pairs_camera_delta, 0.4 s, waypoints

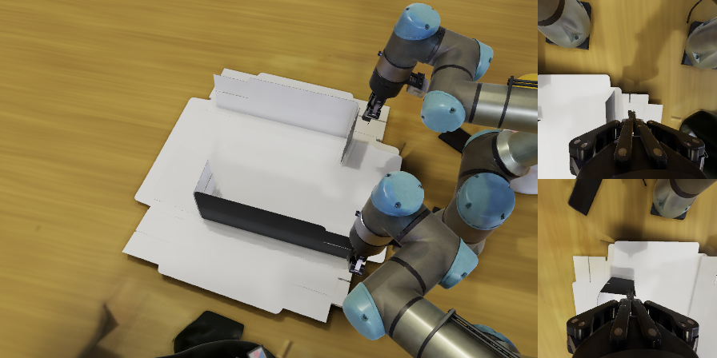R 252 -160 1110, -14 49 86, -30 81 -50, 0. L 187 178 966, -8 51 86, -30 81 -51, 0. Camera 1070, 0 -53 -85

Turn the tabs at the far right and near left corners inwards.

R: position x=-106 y=-75 z=-7 rotation rx=-0.6 ry=+2.9 rz=-1.8 grip=-1 | L: position x=+0 y=+1 z=+0 rotation rx=+0.0 ry=+0.0 rz=-0.1
